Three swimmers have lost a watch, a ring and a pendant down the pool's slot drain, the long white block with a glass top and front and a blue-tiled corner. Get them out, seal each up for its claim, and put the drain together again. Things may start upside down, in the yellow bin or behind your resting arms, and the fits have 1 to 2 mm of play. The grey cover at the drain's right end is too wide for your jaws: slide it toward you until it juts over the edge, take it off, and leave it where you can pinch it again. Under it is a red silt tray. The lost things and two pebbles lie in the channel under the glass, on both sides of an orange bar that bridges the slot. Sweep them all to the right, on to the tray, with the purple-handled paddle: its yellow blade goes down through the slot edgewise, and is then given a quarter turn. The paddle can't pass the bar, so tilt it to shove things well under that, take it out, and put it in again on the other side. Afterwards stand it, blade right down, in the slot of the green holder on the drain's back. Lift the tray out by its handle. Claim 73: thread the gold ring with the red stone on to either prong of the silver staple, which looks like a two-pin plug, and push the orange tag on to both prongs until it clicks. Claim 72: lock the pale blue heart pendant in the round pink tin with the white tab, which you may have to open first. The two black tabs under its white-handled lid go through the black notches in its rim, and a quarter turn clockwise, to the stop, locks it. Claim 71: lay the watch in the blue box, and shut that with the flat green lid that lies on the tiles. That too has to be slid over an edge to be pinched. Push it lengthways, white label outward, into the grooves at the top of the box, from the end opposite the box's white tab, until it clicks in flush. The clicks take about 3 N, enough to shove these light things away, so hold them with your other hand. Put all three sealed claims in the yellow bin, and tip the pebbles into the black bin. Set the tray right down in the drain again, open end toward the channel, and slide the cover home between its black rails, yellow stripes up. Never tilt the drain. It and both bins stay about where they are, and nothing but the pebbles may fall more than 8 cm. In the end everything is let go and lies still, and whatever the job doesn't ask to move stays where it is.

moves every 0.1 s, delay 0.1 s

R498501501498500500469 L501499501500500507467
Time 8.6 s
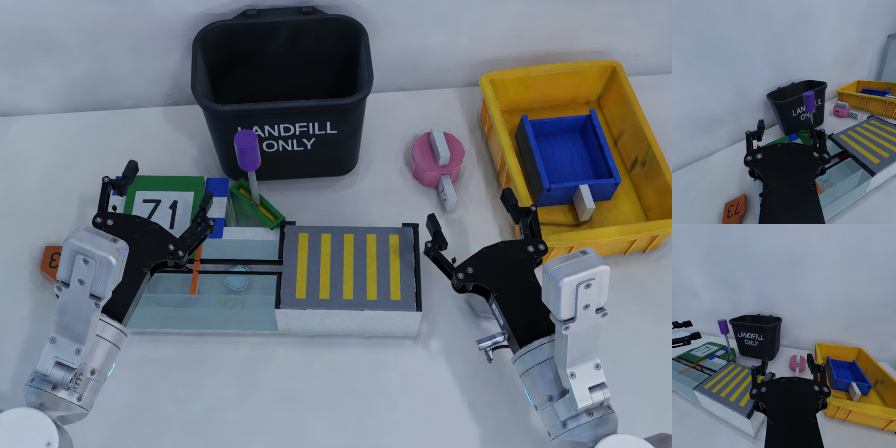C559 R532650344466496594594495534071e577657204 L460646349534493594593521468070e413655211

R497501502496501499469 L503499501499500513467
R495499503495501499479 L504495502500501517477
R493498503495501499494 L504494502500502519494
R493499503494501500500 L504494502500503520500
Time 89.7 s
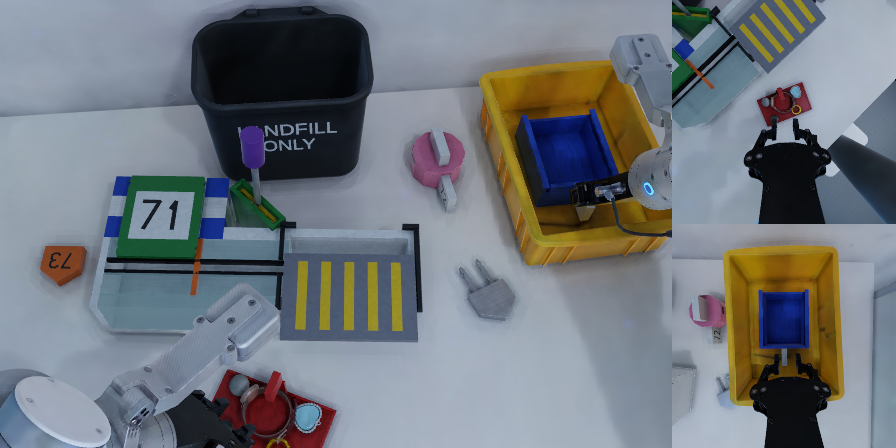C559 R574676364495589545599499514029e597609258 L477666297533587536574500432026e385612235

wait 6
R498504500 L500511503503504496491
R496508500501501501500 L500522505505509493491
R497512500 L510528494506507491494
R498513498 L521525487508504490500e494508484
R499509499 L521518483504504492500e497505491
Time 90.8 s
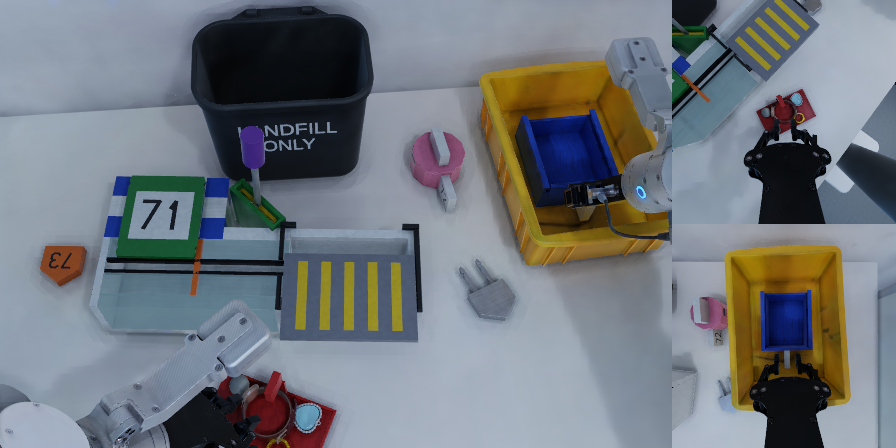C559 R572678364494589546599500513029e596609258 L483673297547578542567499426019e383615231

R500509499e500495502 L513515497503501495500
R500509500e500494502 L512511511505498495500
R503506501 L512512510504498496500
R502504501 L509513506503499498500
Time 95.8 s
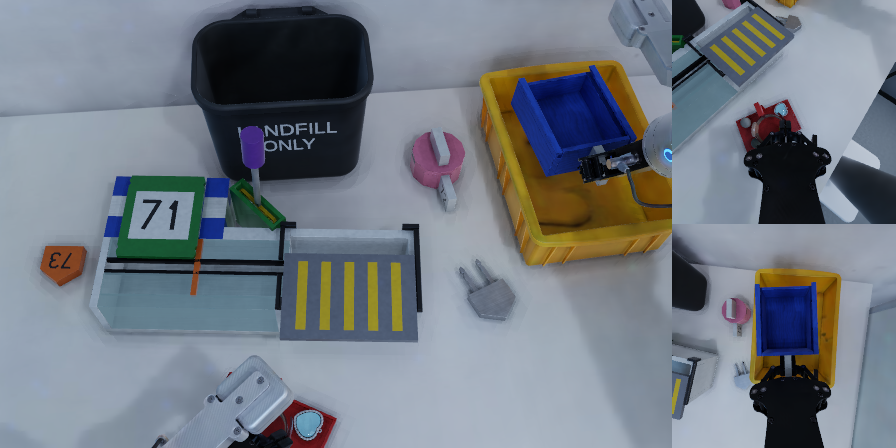C559 R568662362484590541595503531010e600596258 L490670296554570546567497426002e383617230

R494488492501490499490 L510474521501501496498
R488491487501489500491 L514473524500502494498
R486493484500488500491 L516471527499503494498
R491495490500492499491 L510480520500501496498
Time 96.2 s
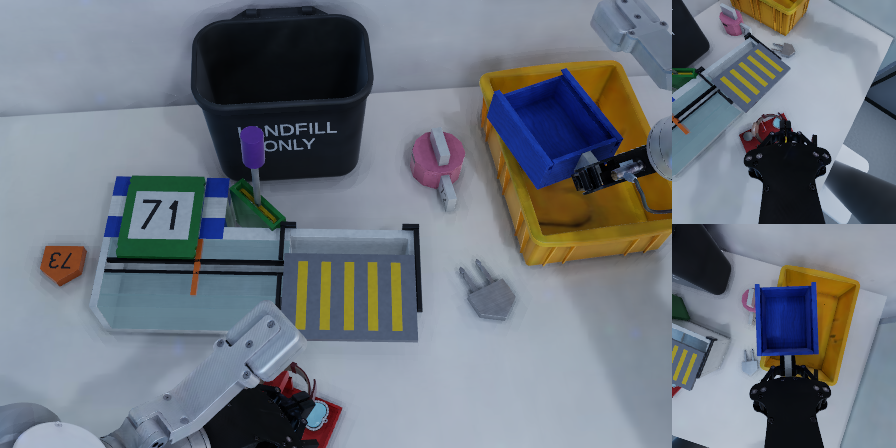C559 R564659357479590539590503544010e603591256 L495662302560567543564490424002e386616234

R489495490501492499491 L510479520500501495498e508502511
R485496485501490500491e506486495 L514477521497503493498
R482496481500488500490e506484494 L517472525497504491498
R491495488500492499491 L510480519499502495498
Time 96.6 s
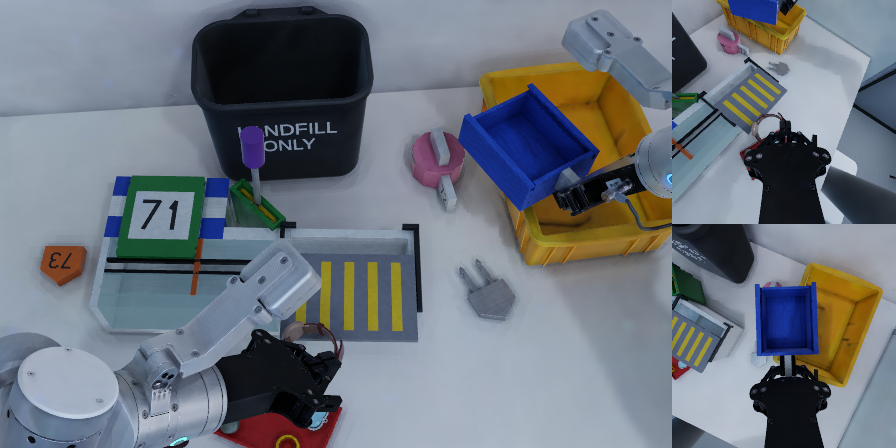C559 R558658350473590535583502556010e605588254 L502654310569563537559481422002e390616240

R489494489501492500491 L510479518499502495498
R486496485501490500491 L516475519496504493498
R482496481501488500490 L519470524496504492498
R489496488501492500490 L512479518498502495498
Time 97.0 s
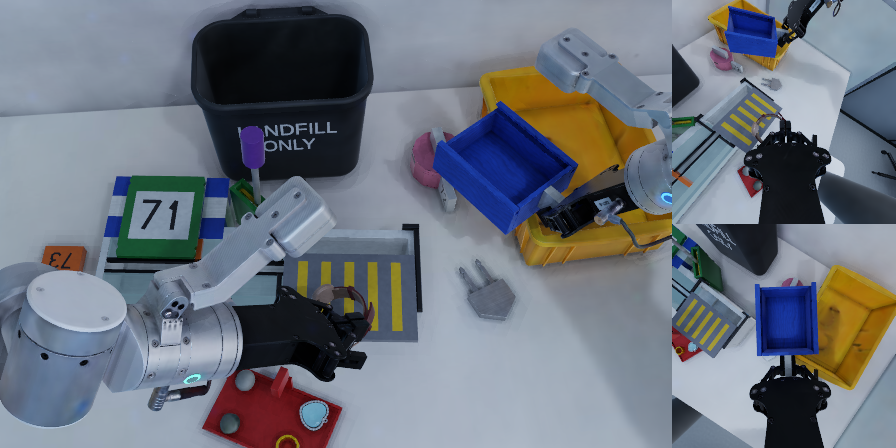C559 R552657345469589532575502566010e606585253 L508647315575559530553472420002e395615246

R490496489500492500491 L512480517499501497498
R487495486501490500491e501488498 L517477519498502496498
R483494484501488500491e501488498 L522470522498503495498
R491495490501492499490 L513480516498502497498
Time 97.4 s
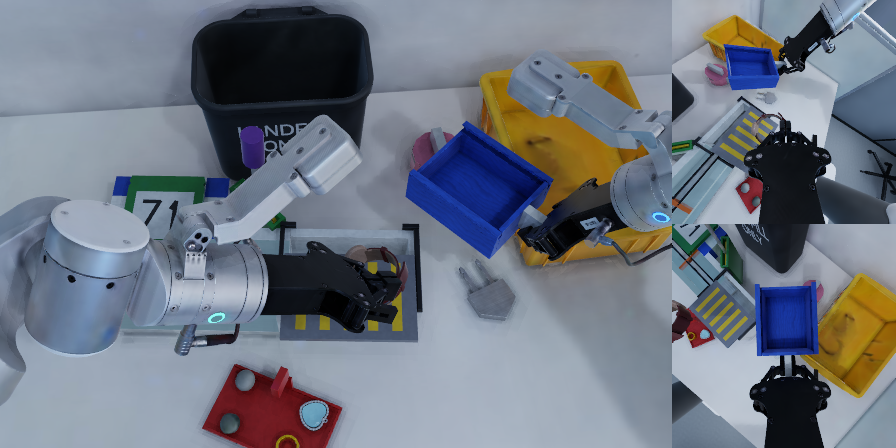C559 R547656339465589528565502576010e607583252 L515639321579556525549466419002e402612252

R491495491501492500491 L513481516499501497498
R490495489501491500490 L515482517498501497498
R490495490501491500491 L517481516498502497498
R492496492500493500491 L513483514
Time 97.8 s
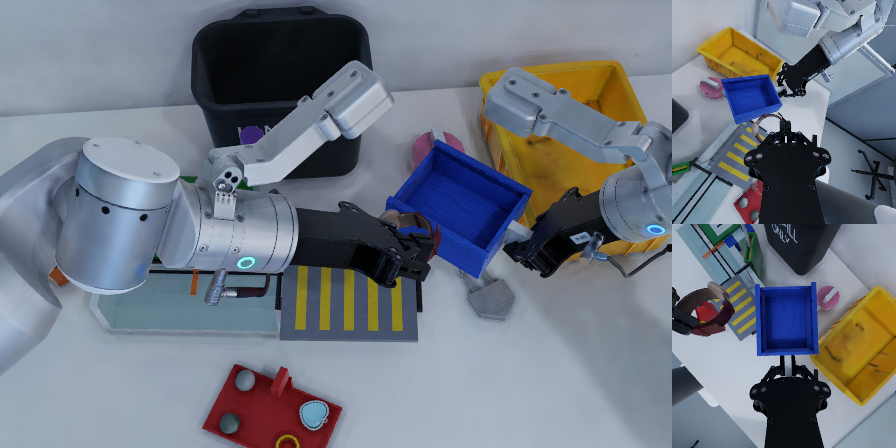C559 R542655335462589524555501584010e607581251 L522633326582553520545461419002e409609258

R494497494500495500490 L509488512500501499498
R493496494501495500491 L507495509499501498498
R493496494501494500490 L505502508
R495496495501494500491 L504504507499501499498
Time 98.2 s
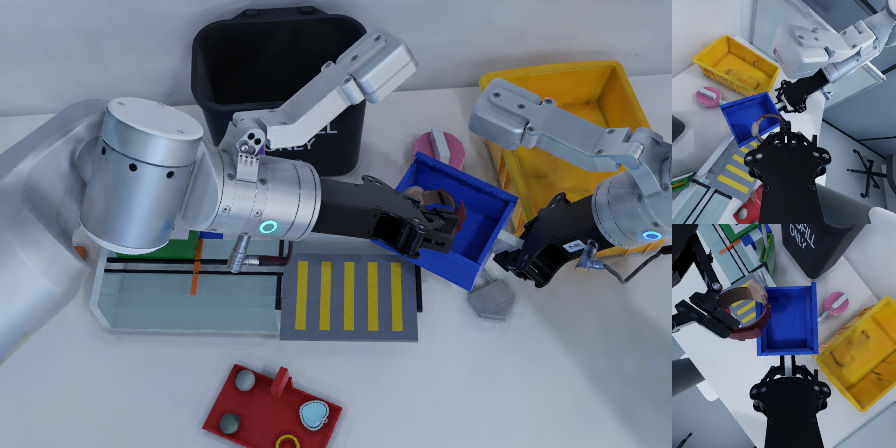C559 R540654333460589522549501587010e607580251 L525632329583552519544460419002e413608261

R496497496501495500491 L504503505e505494504
R495497496500496500490 L503502507499500499498
R495497495500496500491 L503501506
R495497496501496500491 L504501506500501499498
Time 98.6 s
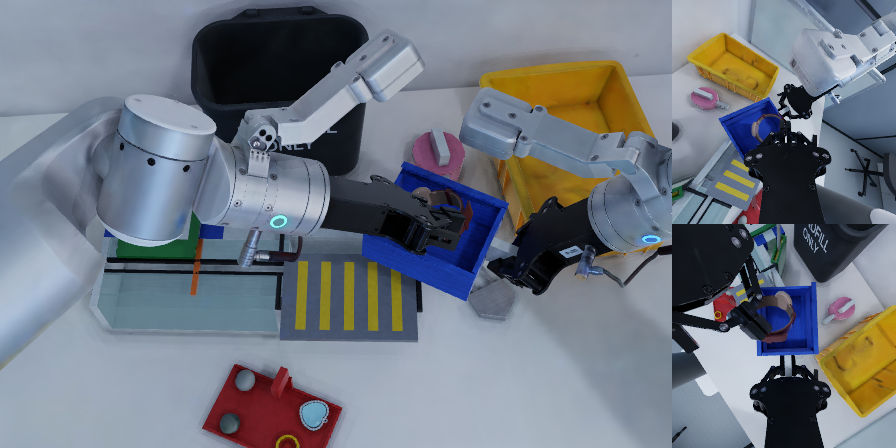C559 R538653331458589519544501590010e607579251 L527634330584552516542458420002e415607262

R497498498501497499491 L502500504
L500498504
L499497503
L499497502
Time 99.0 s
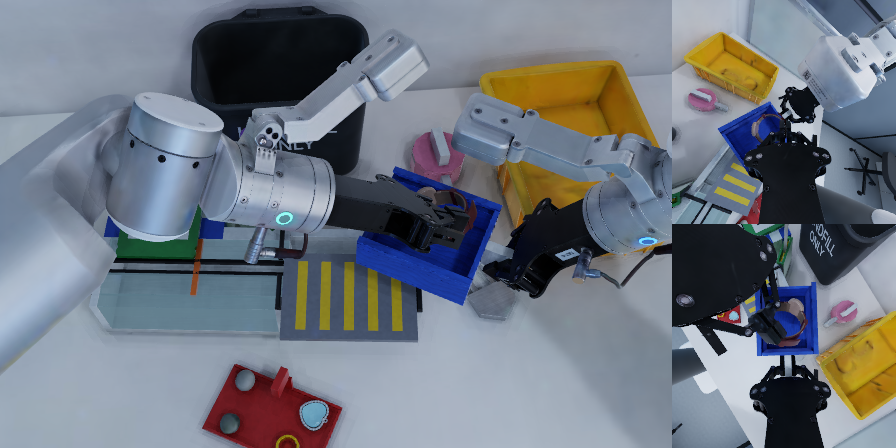C559 R537653330459589519541500591010e607579251 L527635331584551515541457419002e417607263

L499497502
L499497502
L499497502
L499497502
L499497502
L499497502
L499498501
hold
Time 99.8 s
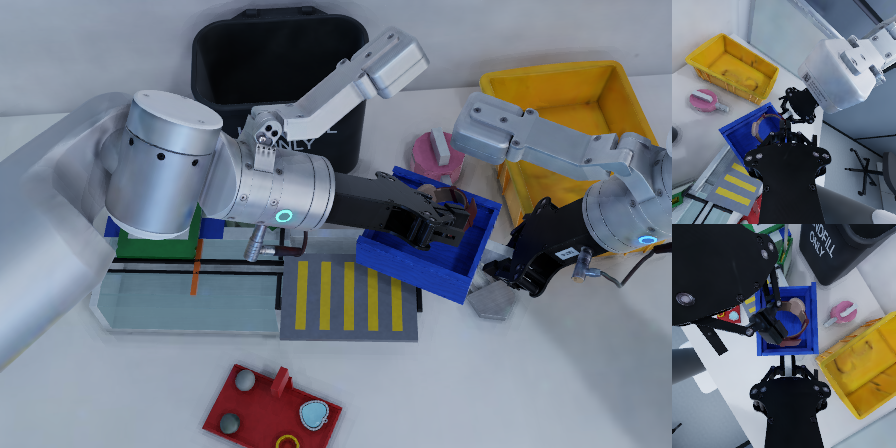C559 R537653330459589519541500591010e607579251 L527634331584551516541458419002e417607263

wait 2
L499506503499499499498
L498513505
L498513504
L501513500
L502512499
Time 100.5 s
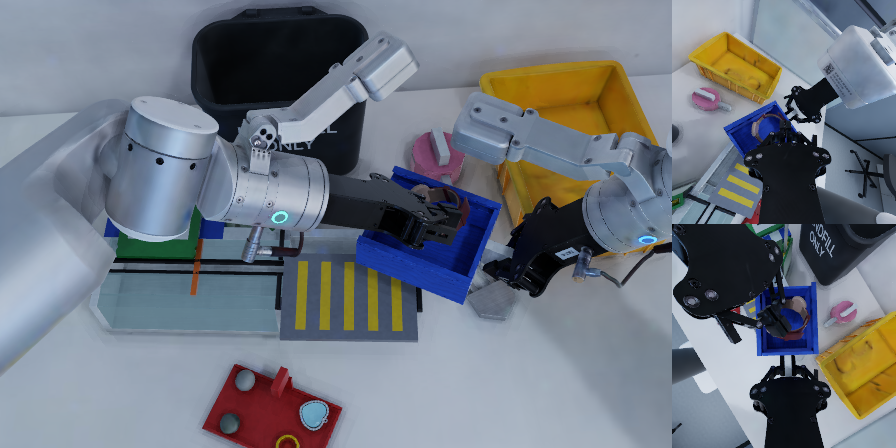C559 R537653330459589519541500591010e607579251 L527637333585550517541457420002e417608262

L501514499
L501509499498500500498
L501508499
L501508498
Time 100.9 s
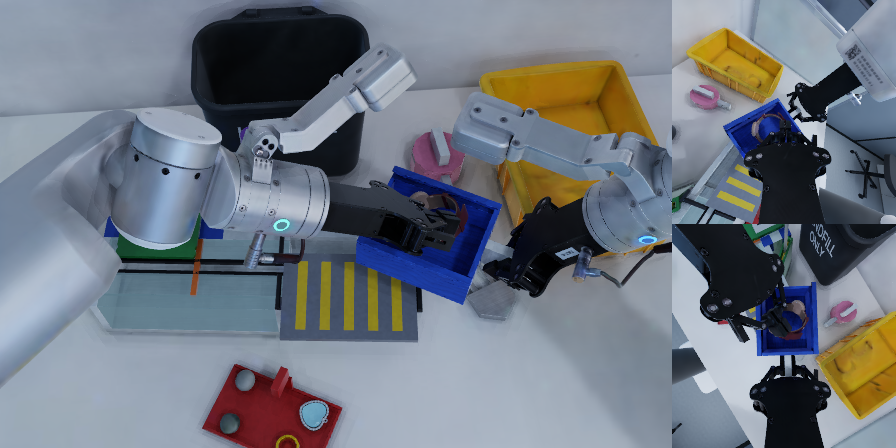C559 R537653330459589519541500591010e607579251 L527641333585551516541456420002e418609262

L501510498
L501510499
L501509499
L501506499
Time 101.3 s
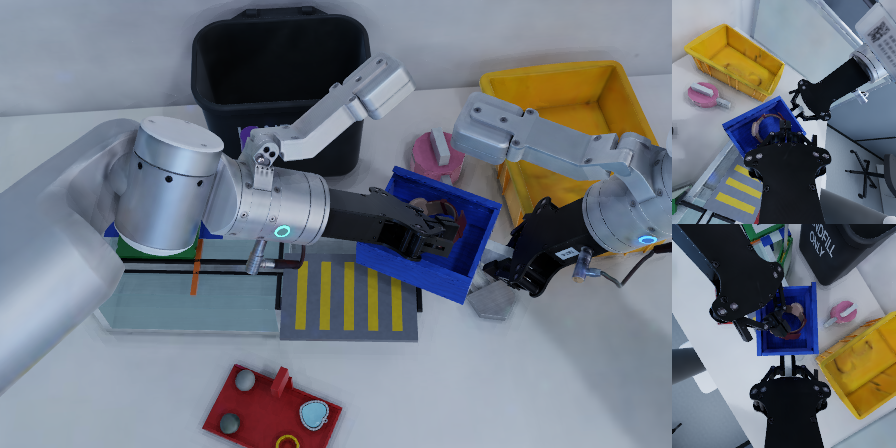C559 R537653330459589519541500591010e607579251 L526644333585551516541456420002e418610262

L501504498
L501503499
L501502499
L501502499
L501502498
L501502498
L501502499
L501502499
L501502499
L501502499
L501502499
L501502499
L501502499500500500523
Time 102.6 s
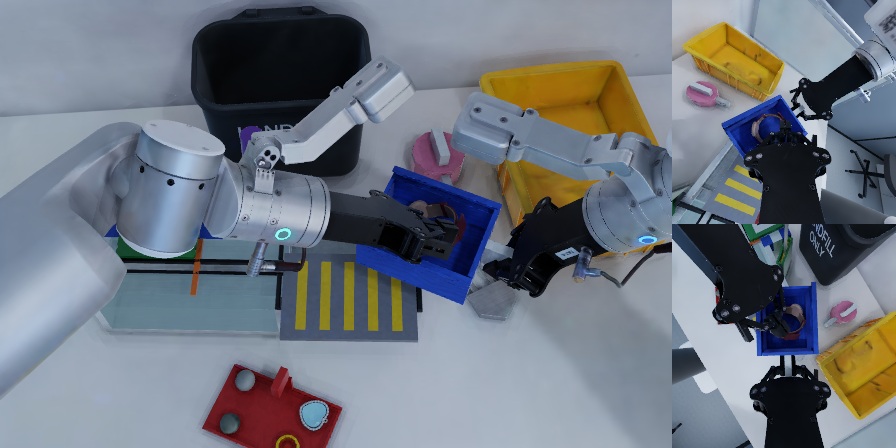C559 R537653330459589519541500591010e607579251 L527644333585551516541456420004e418610262

L501502499500500500523
L500501499500500500519
L500500499500500500505
hold
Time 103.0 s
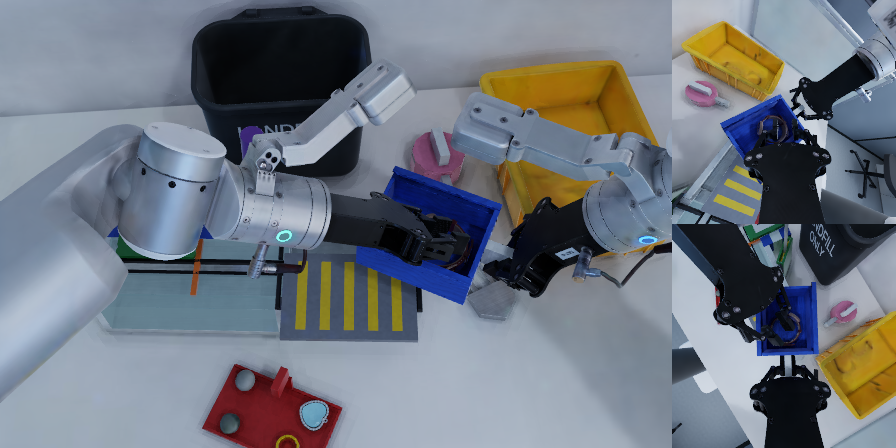C559 R538653330459589519541500591010e607579251 L527644333585551516541456420024e418610262

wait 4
L499487501
L499474501
L497465503503497501500
L494465504504494502500
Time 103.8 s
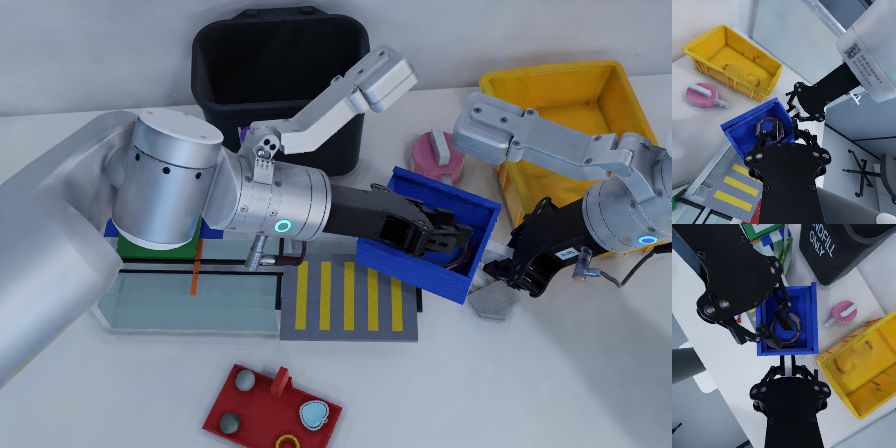C559 R538653330459589519541500591010e607579251 L526636333583552519545457422024e415609262

L484475505505489504500
L474485508506485506500
L467498507504486506500
L466505506503489506500
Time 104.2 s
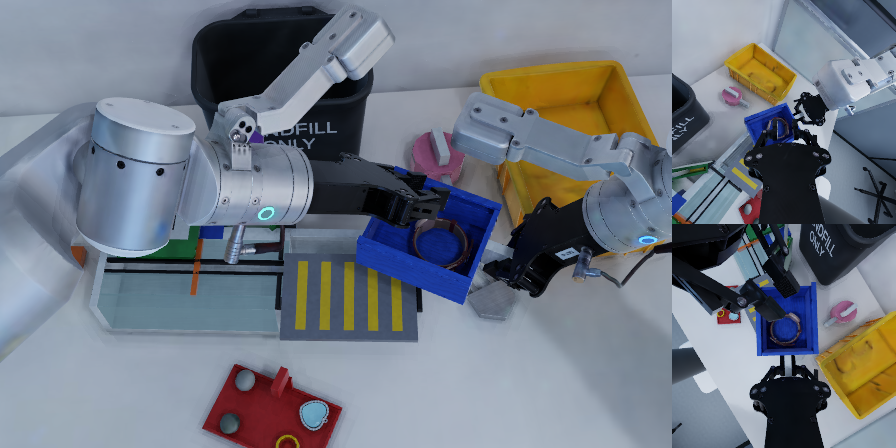C559 R538653330459589519541500591010e607579251 L517631337575555537561466428024e410609259

L467507506502490505500
L468509506502490505500
L467512506501491505500
L466514506501491505500
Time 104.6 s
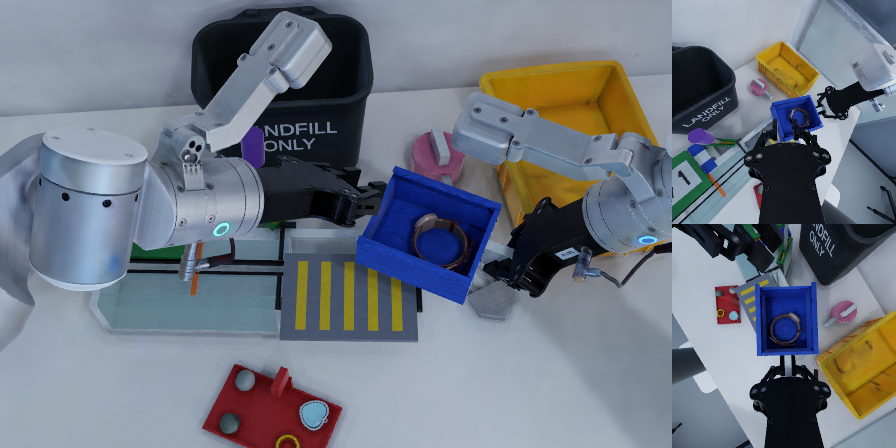C559 R538653330459589519541500591010e607579251 L504635340564560548573473437024e404610255

L479509504501494503500
L481510503500494503500
L474513504500493504500
L467517506500491505500
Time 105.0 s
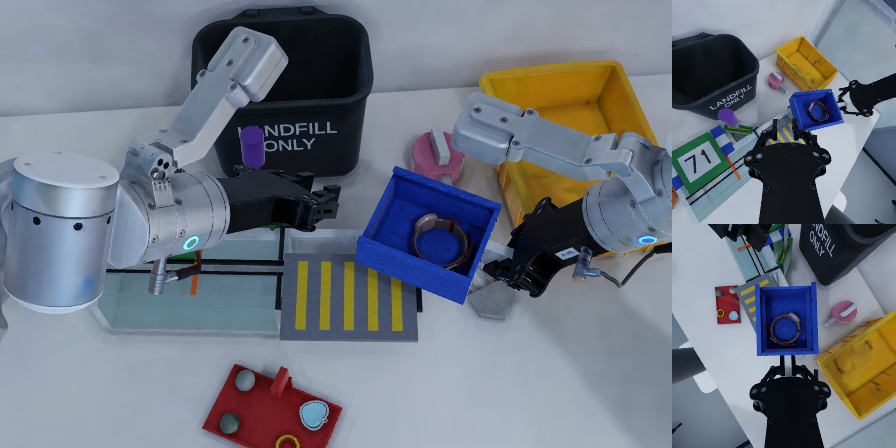C559 R538653330459589519541500591010e607579251 L493640342556563555580478444024e400612252

L479511504500494503500
L482512504499495503500
L475516507498493505500
L468520510498491506500
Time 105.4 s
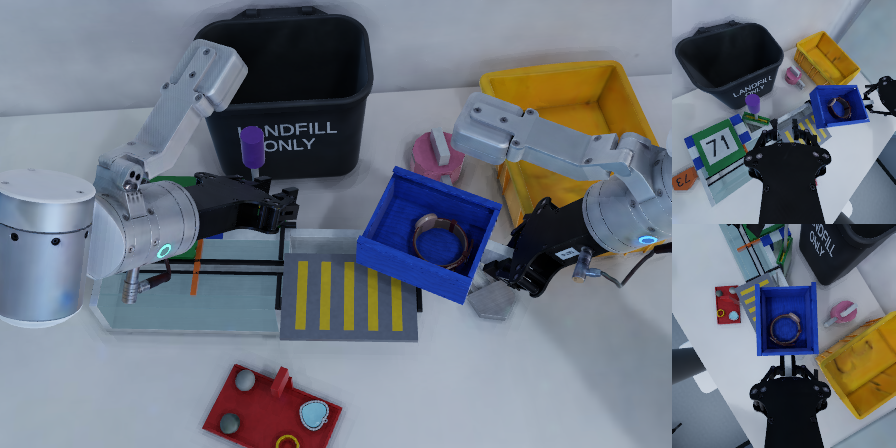C559 R538653330459589519541500591010e607579251 L484645345546566559586482453024e398612250

L480513506499494504500
L481513508498494503500
L476516512497492504500
L470520516497490506500
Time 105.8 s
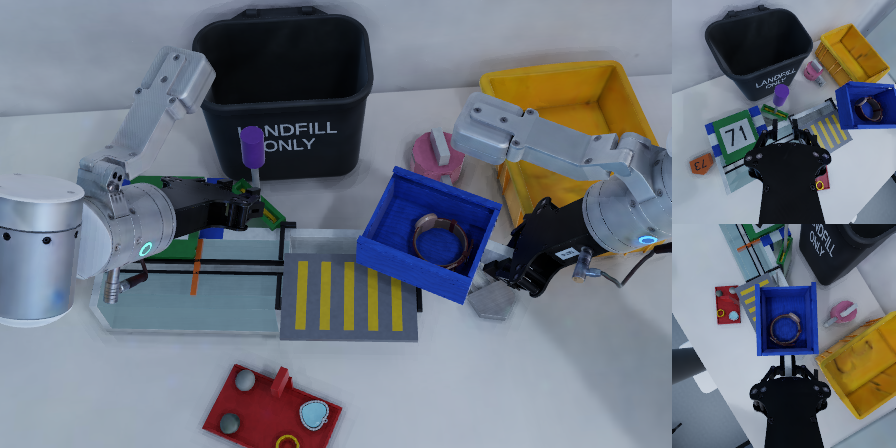C559 R538653330459589519541500591010e607579251 L472651350533571563593488465024e398613249

L484512509498495504500
L486511511497495503500
L481512518496492504500
L475514523496490505500
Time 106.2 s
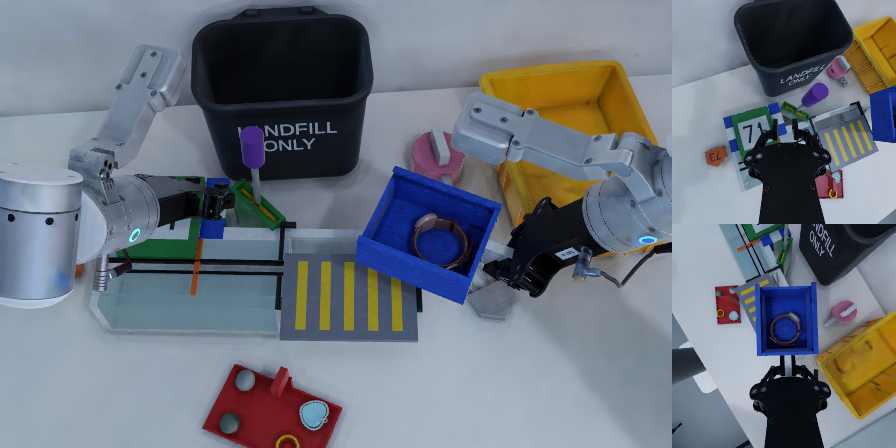C559 R538653330459589519541500591010e607579251 L465656355524574562596491473024e400613251

L487507515498495503500
L488507517496494503500
L485509522495492504500
L485509523495492504500
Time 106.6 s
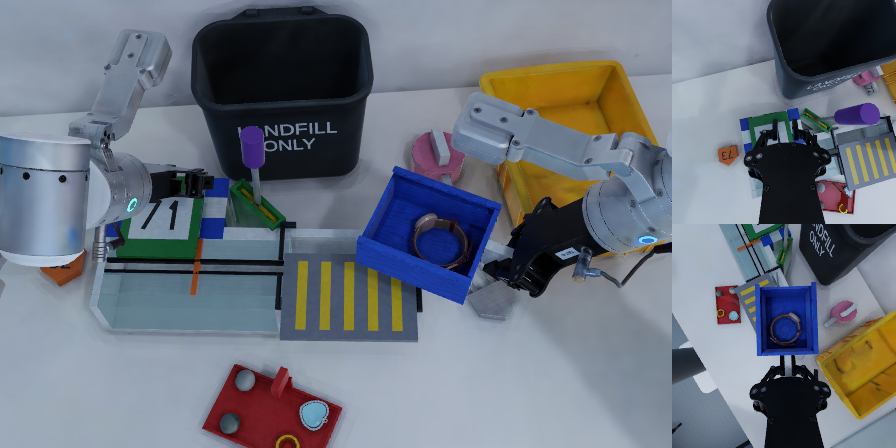C559 R538653330459589519541500591010e607579251 L458661362514579560599495484024e406612255

L491505514497495503500
L494506511497495502500
L495509510495495502500
L496509509495495502500
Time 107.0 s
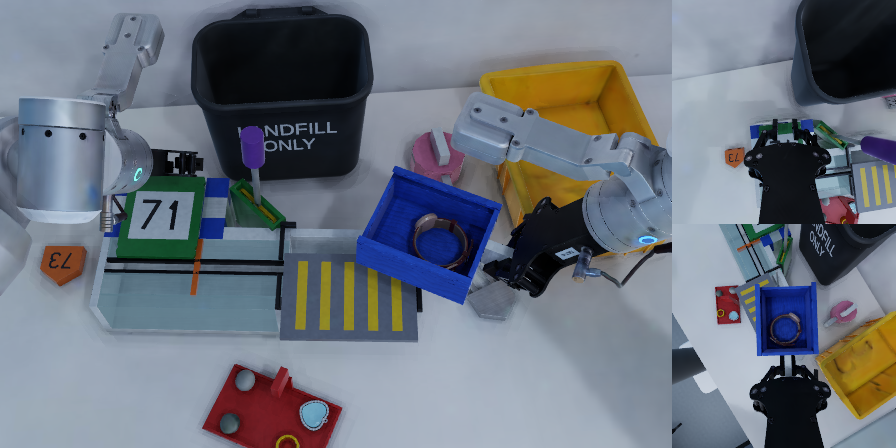C559 R538653330459589519541500591010e607579251 L454665368506583555600498493024e414610260

L497505509497495502500
L498506505498497502500
L501506502
L500507501
